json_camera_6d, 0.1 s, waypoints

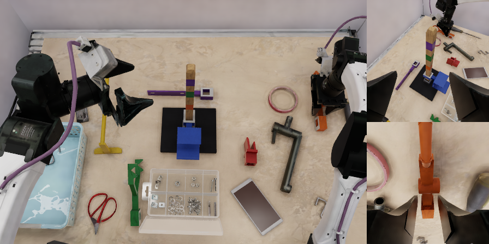R 422 -38 1044, 2 28 96, 100 0 -2, 36. L -95 -80 693, 86 -38 34, 49 80 -35, 88. Camera 983, -2 -40 -92
{"right": {"position": [0.422, -0.038, 1.044], "rotation": [0.006, -0.959, 0.282, 1.000, -0.001, -0.025], "gripper": 0.036}, "left": {"position": [-0.095, -0.080, 0.693], "rotation": [0.137, -0.462, -0.876, 0.489, 0.801, -0.346], "gripper": 0.088}}

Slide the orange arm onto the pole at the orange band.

{"right": {"position": [0.422, -0.036, 1.048], "rotation": [0.015, -0.954, 0.299, 1.000, 0.007, -0.026], "gripper": 0.036}, "left": {"position": [-0.094, -0.079, 0.692], "rotation": [0.142, -0.467, -0.872, 0.486, 0.801, -0.350], "gripper": 0.089}}
